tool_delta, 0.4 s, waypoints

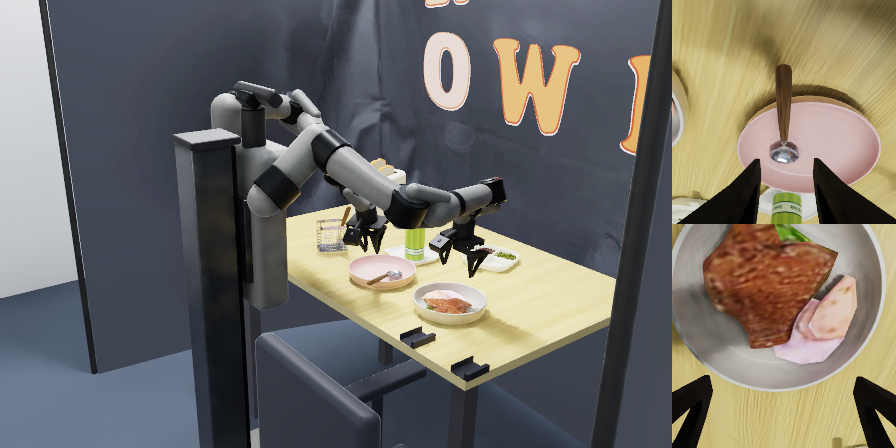R 321 722 1647, -5 100 6, -66 -8 75, 89. L 97 703 1728, 15 98 16, -87 5 49, 33. Base. Camera 843, 0 34 94, 100 0 0

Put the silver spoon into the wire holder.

R500500500 L513491507498496506501 B500500500
